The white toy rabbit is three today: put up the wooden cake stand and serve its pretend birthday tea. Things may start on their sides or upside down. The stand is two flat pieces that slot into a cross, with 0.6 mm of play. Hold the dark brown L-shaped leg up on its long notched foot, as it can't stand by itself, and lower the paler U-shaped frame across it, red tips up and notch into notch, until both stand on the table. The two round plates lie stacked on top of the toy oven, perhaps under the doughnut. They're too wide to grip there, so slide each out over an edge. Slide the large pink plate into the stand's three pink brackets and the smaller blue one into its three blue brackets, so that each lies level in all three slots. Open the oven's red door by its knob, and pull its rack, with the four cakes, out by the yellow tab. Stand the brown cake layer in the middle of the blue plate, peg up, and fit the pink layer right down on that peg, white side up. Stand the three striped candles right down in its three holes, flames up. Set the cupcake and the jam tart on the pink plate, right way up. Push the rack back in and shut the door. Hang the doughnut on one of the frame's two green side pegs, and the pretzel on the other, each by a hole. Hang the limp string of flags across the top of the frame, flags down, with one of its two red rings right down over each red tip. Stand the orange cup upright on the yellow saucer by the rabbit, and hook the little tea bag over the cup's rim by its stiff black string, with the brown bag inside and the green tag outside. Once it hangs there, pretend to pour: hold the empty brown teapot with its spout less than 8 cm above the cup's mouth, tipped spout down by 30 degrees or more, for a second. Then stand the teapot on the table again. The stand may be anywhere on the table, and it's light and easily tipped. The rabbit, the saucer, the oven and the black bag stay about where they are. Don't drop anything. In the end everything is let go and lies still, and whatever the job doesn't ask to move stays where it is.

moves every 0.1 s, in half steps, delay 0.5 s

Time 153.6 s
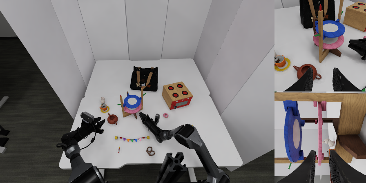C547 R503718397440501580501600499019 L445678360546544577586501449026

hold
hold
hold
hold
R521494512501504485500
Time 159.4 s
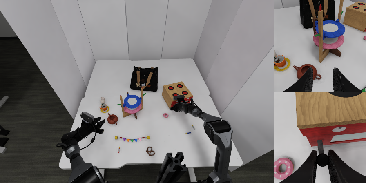C547 R573723415489579560598500519016 L445678360546544577586501449026

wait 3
R506502487500496500490
R514502476502492501490
R525504461502488501490
R534504452500486500490
R545506446500484500490
R538504456500488500490
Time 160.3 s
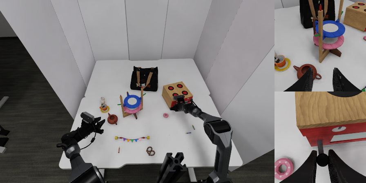C547 R573723415489579561598500518016 L445678360546544577586501449026

R548506450502486501490
R561506447501488503490
R576506443504484502490
R584504449504484502490
R587504457505486503490
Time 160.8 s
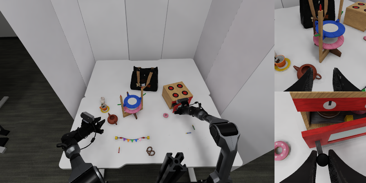C547 R578723407483578560596500528016 L445678360546544577586501449026

R590504469505488504490
R593504477505488504490
R591504490503488504490
R585502498505486504490
R580502509505482504490
